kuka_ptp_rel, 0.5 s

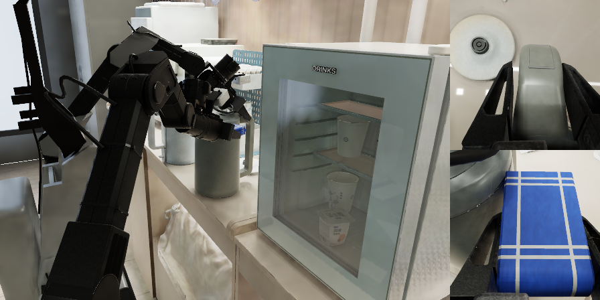R joints 51 136 -87 -22 -20 10, 425 99 215, 82 43 -38, 46 -89 0, 52. L joints -15 133 -103 18 12 -16, 539 213 224, 71 5 -71, 7 -100 1, 35. Camera -4 -720 494, 43 84 -33, 89 -45 1

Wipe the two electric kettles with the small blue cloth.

R: PTP_REL {A1 0.07, A2 7.31, A3 6.98, A4 -13.67, A5 0.10, A6 0.33}
R: GRIP(10.8)
L: PTP_REL {A1 -0.05, A2 -0.11, A3 0.38, A4 -0.41, A5 0.02, A6 -0.09}
L: GRIP(0.0)
